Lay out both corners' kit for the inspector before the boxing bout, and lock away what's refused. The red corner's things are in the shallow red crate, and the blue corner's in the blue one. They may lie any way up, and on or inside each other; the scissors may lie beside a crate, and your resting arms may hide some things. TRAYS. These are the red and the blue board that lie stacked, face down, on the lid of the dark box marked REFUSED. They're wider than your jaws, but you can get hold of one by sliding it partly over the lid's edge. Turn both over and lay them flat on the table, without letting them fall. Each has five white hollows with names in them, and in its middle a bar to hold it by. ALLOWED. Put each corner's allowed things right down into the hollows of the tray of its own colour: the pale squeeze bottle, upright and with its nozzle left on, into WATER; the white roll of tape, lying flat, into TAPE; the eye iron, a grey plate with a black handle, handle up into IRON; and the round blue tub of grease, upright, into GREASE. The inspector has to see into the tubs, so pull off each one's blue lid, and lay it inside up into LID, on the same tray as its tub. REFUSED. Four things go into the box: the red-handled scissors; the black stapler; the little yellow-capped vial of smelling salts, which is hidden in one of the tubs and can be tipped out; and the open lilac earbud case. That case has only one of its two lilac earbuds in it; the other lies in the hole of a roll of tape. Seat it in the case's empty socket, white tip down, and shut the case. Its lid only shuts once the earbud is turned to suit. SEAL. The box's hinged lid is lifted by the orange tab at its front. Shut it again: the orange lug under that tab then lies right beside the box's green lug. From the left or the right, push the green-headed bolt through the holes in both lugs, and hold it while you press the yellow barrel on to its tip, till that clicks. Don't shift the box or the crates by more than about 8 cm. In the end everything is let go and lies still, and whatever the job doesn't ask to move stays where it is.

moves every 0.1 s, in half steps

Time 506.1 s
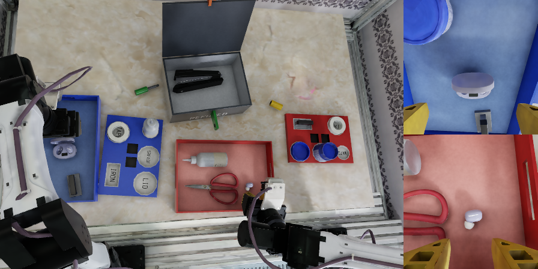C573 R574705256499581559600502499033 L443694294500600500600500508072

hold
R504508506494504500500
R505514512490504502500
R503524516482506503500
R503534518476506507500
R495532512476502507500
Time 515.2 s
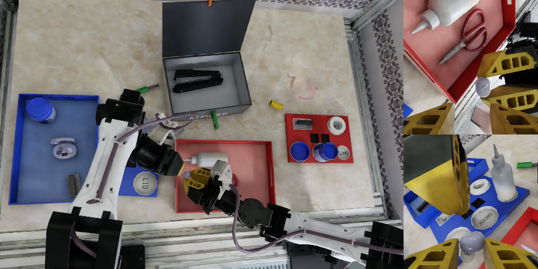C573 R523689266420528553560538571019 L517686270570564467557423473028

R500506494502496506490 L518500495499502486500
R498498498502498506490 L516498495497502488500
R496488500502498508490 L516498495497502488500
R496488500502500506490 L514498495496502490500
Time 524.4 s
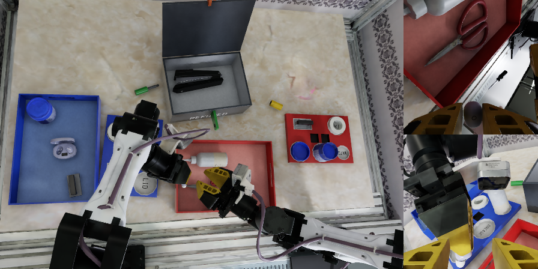C573 R530680265420516558559541570034 L523691264569563464560423479014

R502560460491484480500 L506496510504498494490
R502560460491484480500 L504496506
R502560458491482480500 L502496502
R500554462491484482500 L500498500
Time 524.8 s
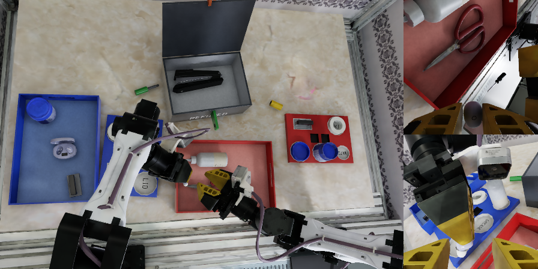C573 R531683263420520557559539570034 L524691265571562466558422478014

R497542470493486486500
R497526480494490492500
R498516490496494496500
R498510496
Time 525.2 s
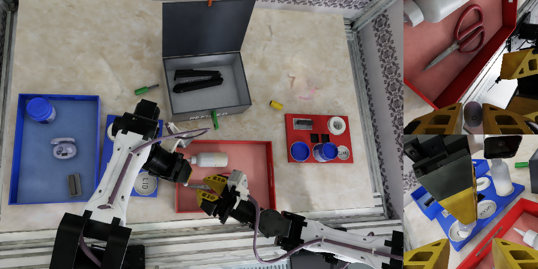C573 R531686260418525552558539572034 L524691265571562466558422478014

R498504498
hold
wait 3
R502498504500496492500 L496492500506498506490
R504494506501492484500 L492484502512496511490
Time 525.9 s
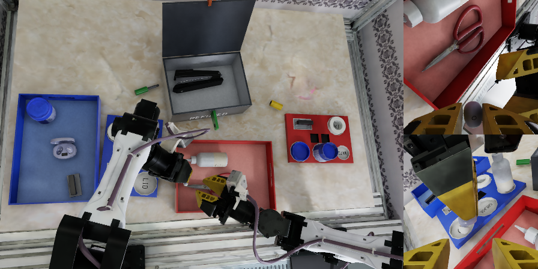C573 R531688259418528550557538572034 L524689265571562467558422477014

R510490506501484474500 L464476508521490519490
R512474507505476468500 L435478515527484529490
R514472507507474468500 L413490518525482533490
R518486501508472466500 L399502517520482535490
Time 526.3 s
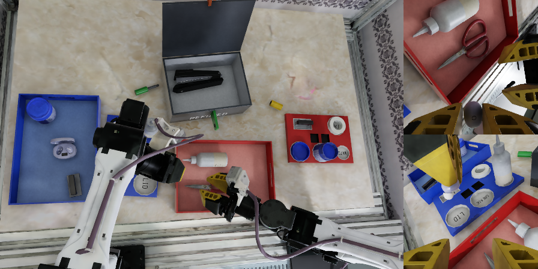C573 R534686260418539543555531577034 L517683268568571484565431468014

R522504495506472464500 L399514509512486535490
R526510497504472464500 L398518501511492533490
R526502497505472468500 L398518497509494530490
R526496499507472472500 L398516497509496528490
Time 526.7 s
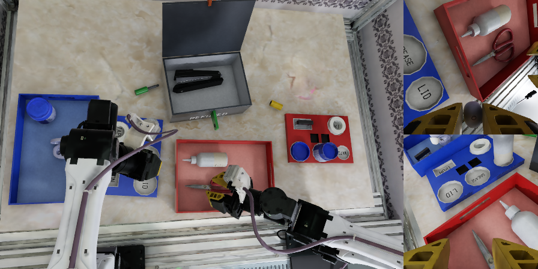C573 R539690260423554533551522583034 L502683272561579498575442468014

R528496497507472474500 L398518497509498528490
R530498497507472474500 L398518495509498526490
R530498499507472474500 L400518495509498526490
R530496499507472474500 L400518495509498526490
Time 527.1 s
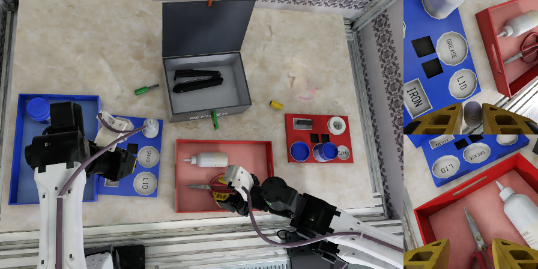C573 R544694259428565525544514589034 L487684274553584509582452468014

R530498499507472474500 L402520498509500524490
R532500499507472474500 L402522498509500524490
R532504499505472474500 L402524502509500524490
R530508499505472472500 L402526506511500525490
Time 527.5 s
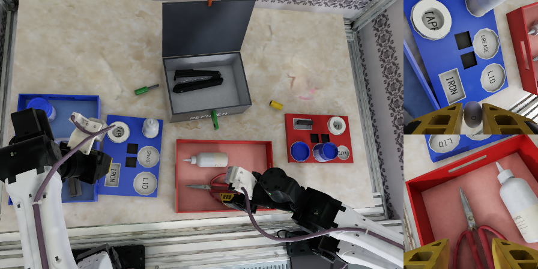C573 R550696259435574518535508593034 L473685275546587517587461469014

R528512499503472472500 L401528512513500525490
R526518499503472470500 L399534515515498527490
R526524499501472470500 L397538519515498527490
R526522499501474470500 L397542519513496527490
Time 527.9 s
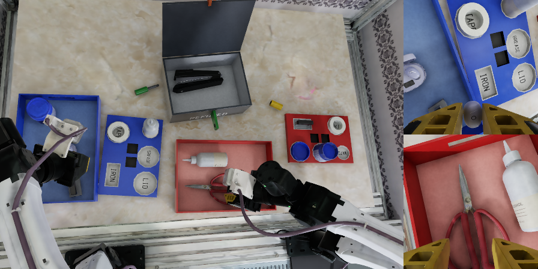C573 R553700259443581513526503596034 L461686276538589526590471469014

R520520499501472470500 L395548521517494529490
R516518499501472468500 L395554523519492531490
R512516501501474472500 L407552522517494529490
R512512503501478474500 L419550522521492531490
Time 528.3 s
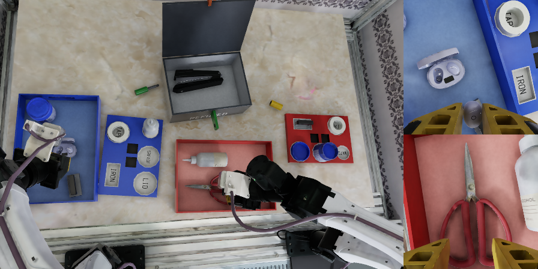C573 R555704258455589506513501599034 L447692277526589538594484471014

R512510505503482476500 L431550525523492531490
R510504506503488482500 L447540518517492527490
R508500504503492488500 L457526526515494525490
R508498502502494492500 L462518532513496523490
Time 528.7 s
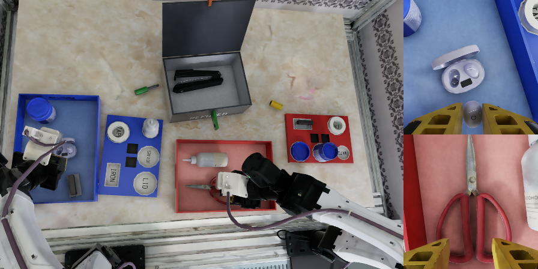C573 R556705259460592504509500600034 L443699279520587545596492472014

R506496502502496494500 L471524527507496518490
R504496504502496494500 L475524521503494514490
R504494504502496494500 L477524519501494512490
R502494504 L479524519500494510490
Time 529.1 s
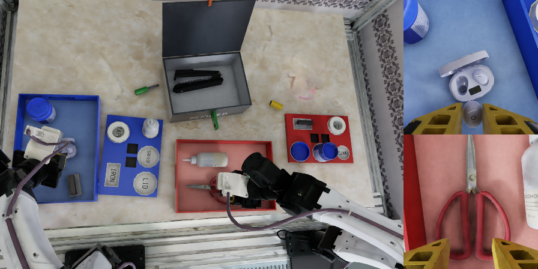C573 R556705259461592504508499600034 L442701281516586548596498471014

L481528517498492508490
L483532515498492506490
R502504498 L483536513496492506490
L483532511494492506490
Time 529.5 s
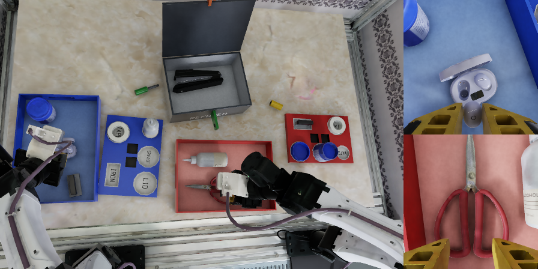C573 R557705259463593504507498600034 L442703282516586549596499472014

L481524511496494506490
L482520509496494506490
L482520507496494504490
L484520505494494504490
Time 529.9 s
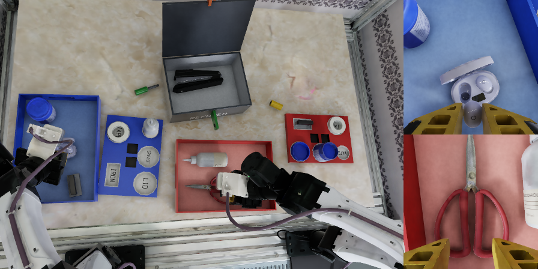C573 R557705259463593504507498600034 L442703282515586549596499472014

L484520505494494504490
L486516503496494504490
L488506503498496504490
L494502504
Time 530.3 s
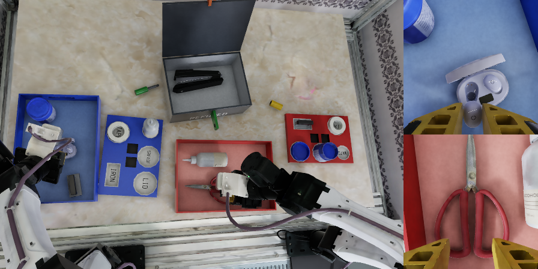C573 R557705259463593504507498600034 L440706283513587548597500474014

hold
hold
hold
hold
R492514502 L500502502502500498490
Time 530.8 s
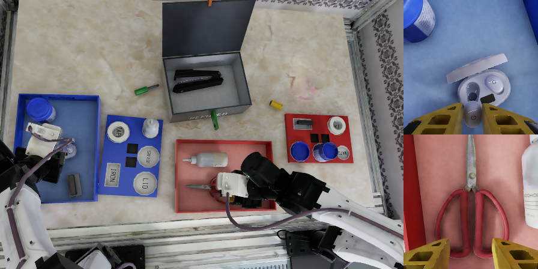C573 R557705259463593504507498600034 L440706283512587547597500474014

R484528501 L498506504502500496490
R480536503 L500508506502500494490
R482538503 L502508508504500492490
R490526504 L502506510506502492490
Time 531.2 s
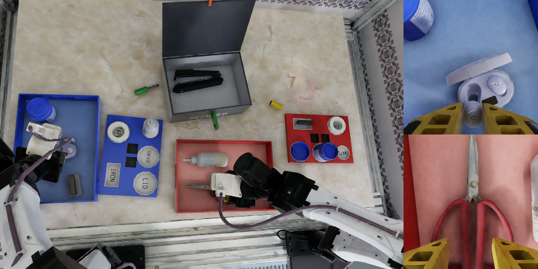C573 R553709259463593503505498600034 L440708283513588546597499474014

R498516502 L503504512508502490490
R504512500 L506502510506502490490
R508514496 L508502506504502490490
R508522496 L506502502502502492490
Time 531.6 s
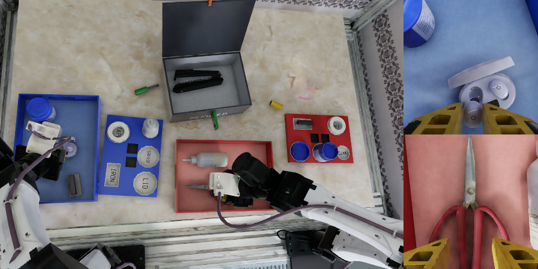C573 R552709260461592504505498600034 L440708285514586549596499474014

R506528496 L506502500502502492490
R504532496 L506502498502502492490
R500530498 L506502498500502492490
R498528498 L506502498500502494490
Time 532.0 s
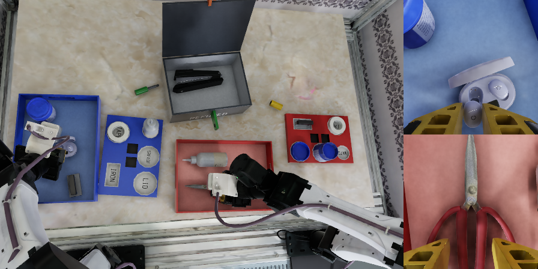C573 R552712259462592504506498600034 L440708285516585549596498474014

R500520500 L506502498
R500520498 L504502496
R502522498 L504502496
R502524498 L504502496
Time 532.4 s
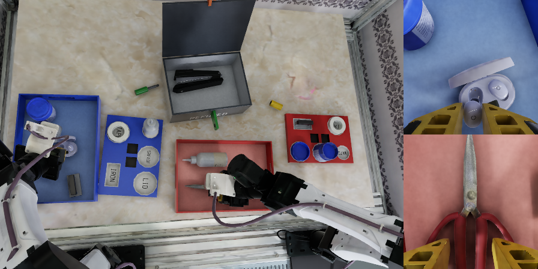C573 R551714260462592504506498600034 L440708285517585550596496473014

R506520498 L504500496
R506514498 L502500496
R506510496
R508510496
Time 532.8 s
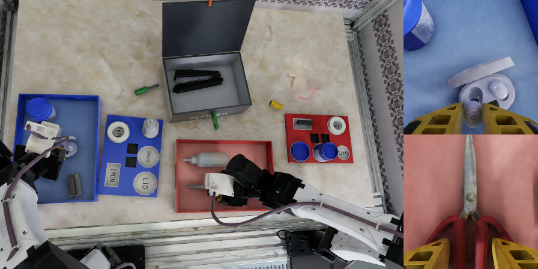C573 R551715260462592504506498600034 L440708285517585550596497473014

R508510496
R508508496
R504504498
hold
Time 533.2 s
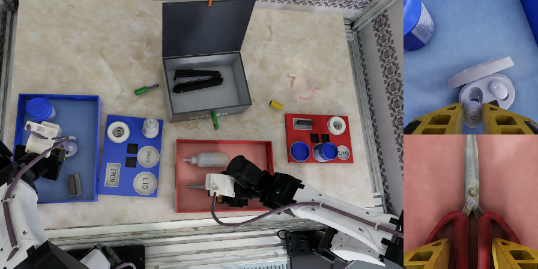C573 R552716259462593504507498600034 L440708285517585550596497473014

hold
hold
hold
hold
hold
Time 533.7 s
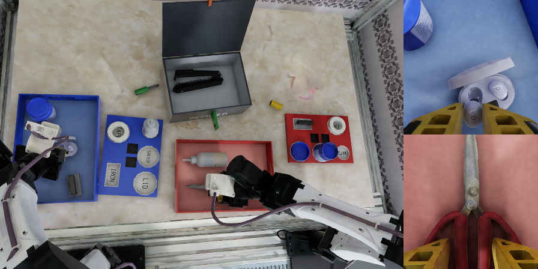C573 R552716259462593504507498600034 L440708285517585550596496473014

hold
hold
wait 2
R500500500500500500465 L502504502
R500500500500500500465 L504508504500502500490
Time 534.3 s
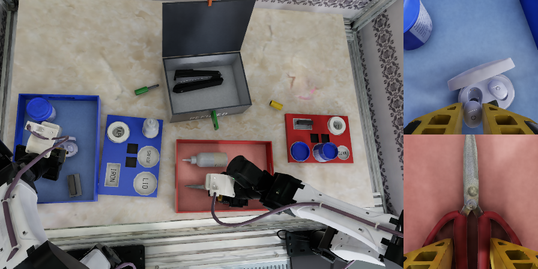C573 R552716259463593504507498600029 L440708285517585550596496473014

R500500500500500500471 L504510504
R500500500500500500471 L502514506
R500478500500500500471 L502518506
R500458500 L502520508500504500490
R500430500 L502520508
R498398502 L502520506
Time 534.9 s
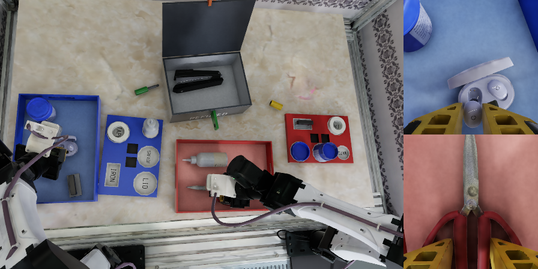C573 R553715258465594502507500600029 L440708286518585550596496472014

R492404506504500506490 L502520504
R491404528506506508490 L502520504
R498414546504512504490 L502520504
R500420552504514502490 L502520504
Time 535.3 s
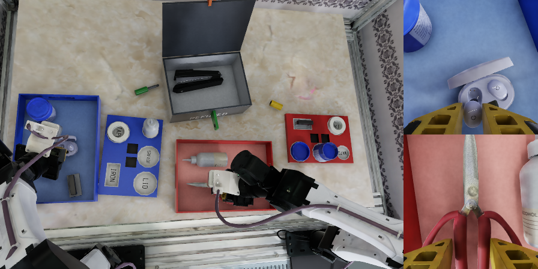C573 R552704261464593505509499600029 L440708286518585550596496472014

R499424572506514504490 L502520504
R502436578504512502490 L502520504
R504444586502510500490 L502520504
R503462562 L502520504
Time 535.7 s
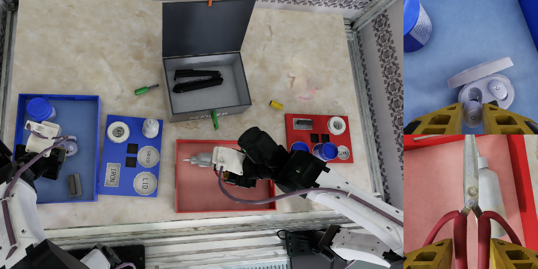C573 R551696274463592510518497598029 L440708286518585550596496472014

R501466560500502498490 L502520504
R501466564500500500490 L502520504
R496458584502502502490 L502520504
R499464566 L502520504
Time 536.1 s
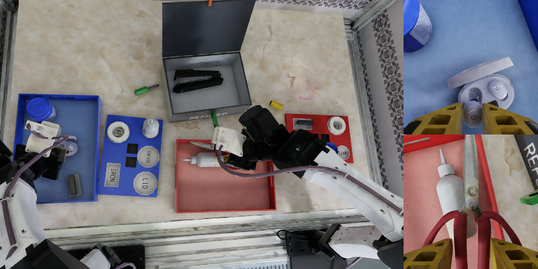C573 R552693285465593512523496597029 L440708286518585550596496472014

R499464562502500502490 L502520504
R497466564 L502520504
R494464584500500502490 L502520504
R499470566 L502520504
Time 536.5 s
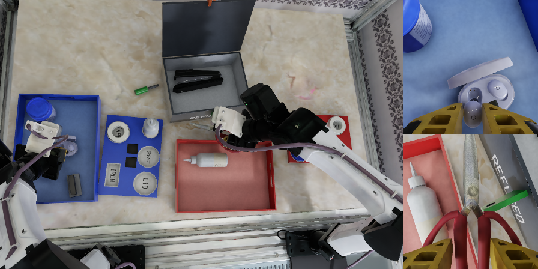C573 R551691297466593515525494597029 L440708286518585550596496472014

R501472560500500504490 L502520504
R499474560500498504490 L502520504
R496470580500500504490 L502520504
R499474564 L502520504
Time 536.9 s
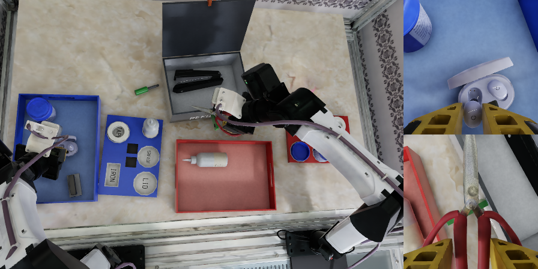C573 R551689306466593516528494596029 L440708286518585550596496472014

R503478562500502504490 L502520504
R501480562498500504490 L502520504
R496480578500502504490 L502520504
R501482562 L502520504
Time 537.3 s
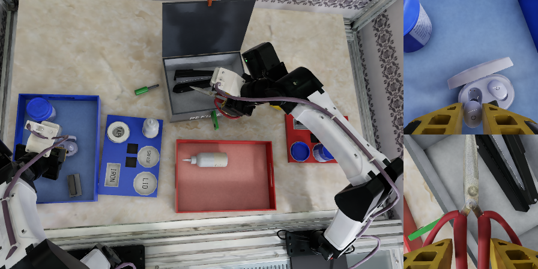C573 R550688318467592518531493595029 L440708286518585550596496472014

R506492548498502502490 L502520504
R506494538498502502490 L502520504
R500492544 L502520504
R504496542500502504490 L502520504
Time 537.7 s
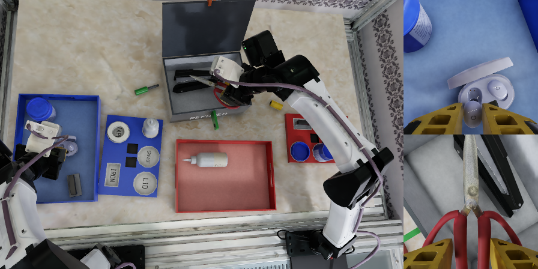C573 R550689326467592519534493594029 L440708286518585550596496472014

R506494538500502502490 L502520504
R507492530500502502490 L502520504
R505488522 L502520504
R505492514500502502490 L502520504
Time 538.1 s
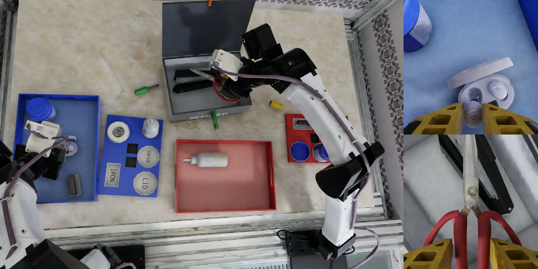C573 R550690330467592520536493593029 L440708286518585550596496472014

R507496514 L502520504
R507502516502504502490 L502520504
R507506520502506502490 L502520504
R507504520502506504490 L502520504
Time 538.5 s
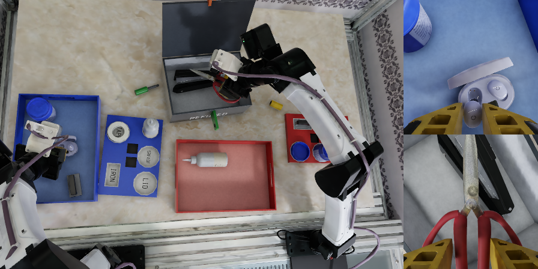C573 R550691331468593520536493593029 L440708286518585550596496472014

R507504518502506502490 L502520504
R507504516 L502520504
R507504514 L502520504
R505504514 L502520504
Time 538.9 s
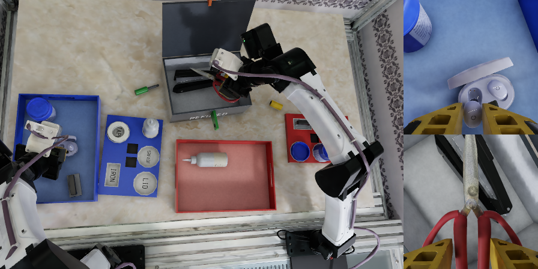C573 R550691331467592520537493593029 L440708286518585550596496472014

R505504514 L502520504
R505502514 L502520504
R503498512 L502520504
R500492508 L502520504
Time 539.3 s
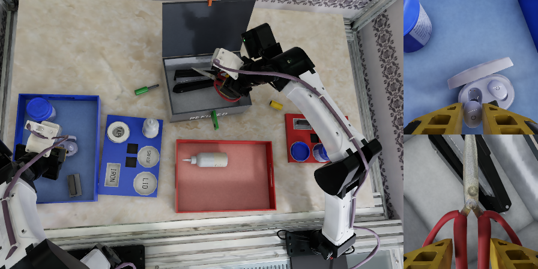C573 R551693332468593520538494592029 L440708286518585550596496472014

R496488506 L502520504
R494488504 L502520504
R496488502 L502520504
R496490502 L502520502
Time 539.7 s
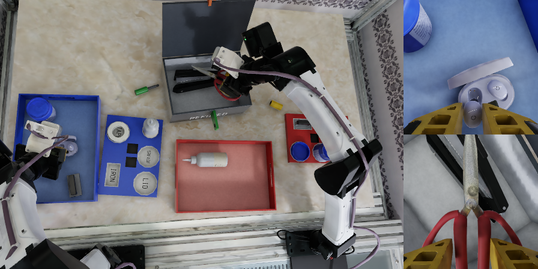C573 R551692333468592521539493592029 L440708286518585550596496472014

R498494500 L502520504
R498496500 L502520504
L502520504
L502520504
R498518498 L502520502498502502514
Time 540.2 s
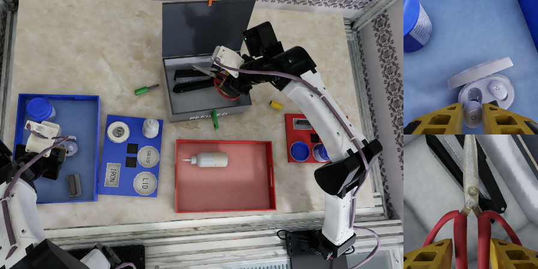C573 R551692333467592521539492592029 L440708286518585550596496472015

R498534498 L502520504498502502509
R500562498 L498506498498500502507
R502582494 L490480494
R500568498 L482458491506498506500
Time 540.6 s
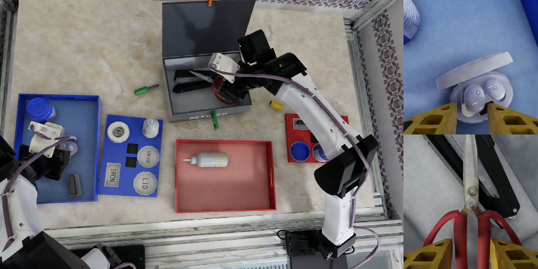C573 R551702333469593519539494592029 L442711285521586546595492471023

R496546504504498504490 L484448489506500506500
R494528508506498504490 L484450495508498508500
R496526502504498504490 L482450507512500511500
R498522496 L479456513512500511500
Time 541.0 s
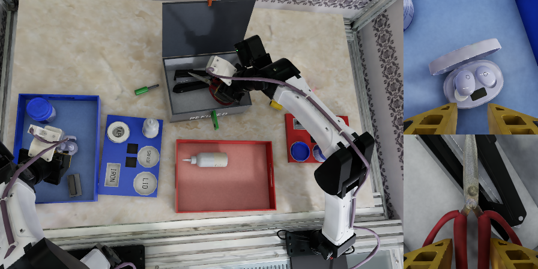C573 R550707334468592521539492592029 L443710282523587544595490471023

R500518492 L479460513512500511500
R500510492 L477460515512498511500
R500510490 L477460517514498511500
R503510488498498500514 L479464515512498511500
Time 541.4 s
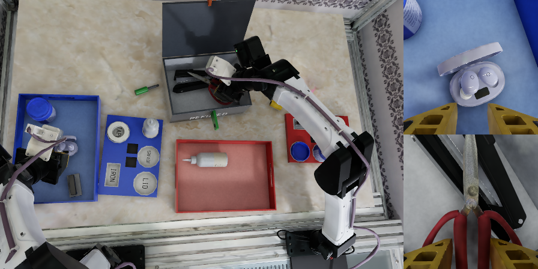C573 R550708335467592522539492592030 L441707282520586547596493471023

R503510488496498500512 L487476511508498506500
R503506488498498500511 L494490506
R500498492
R500498492
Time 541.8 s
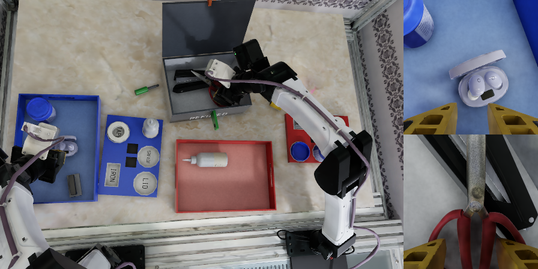C573 R551710333468592521539493592041 L440705283518585549596496471023

R500488496
R500470498
R500454498
R500426496
